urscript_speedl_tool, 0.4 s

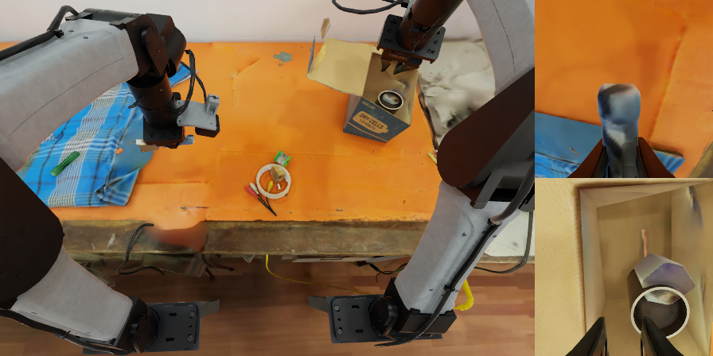R 266 372 430, 8 96 28, 94 1 -33, 23. L -194 447 290, -13 99 5, 16 7 -98, 18. Camera 567, 1 91 41, 100 -2 0

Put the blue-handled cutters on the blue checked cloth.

speedl(in_tool([-0.113, -0.092, -0.030, -0.01, -0.11, 0.01]), a=5) # right
rq_move(195) # right
speedl(in_tool([-0.121, -0.071, 0.020, 0.04, -0.08, -0.36]), a=5) # left
rq_move(255) # left
